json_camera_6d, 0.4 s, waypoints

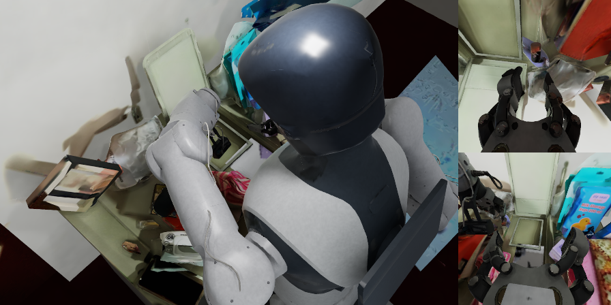R 90 -125 1340, -79 -35 50, 58 -69 44, 121. L -133 -32 1403, -22 36 91, -58 70 -42, 37. Camera 1319, 0 -52 -86
{"right": {"position": [0.090, -0.125, 1.340], "rotation": [-0.187, -0.634, -0.751, 0.579, -0.689, 0.437], "gripper": 0.121}, "left": {"position": [-0.133, -0.032, 1.403], "rotation": [0.788, 0.613, -0.054, -0.576, 0.704, -0.416], "gripper": 0.037}}

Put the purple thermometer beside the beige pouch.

{"right": {"position": [0.090, -0.125, 1.340], "rotation": [-0.187, -0.634, -0.751, 0.579, -0.689, 0.437], "gripper": 0.121}, "left": {"position": [-0.140, -0.017, 1.436], "rotation": [0.791, 0.611, -0.045, -0.569, 0.705, -0.424], "gripper": 0.038}}
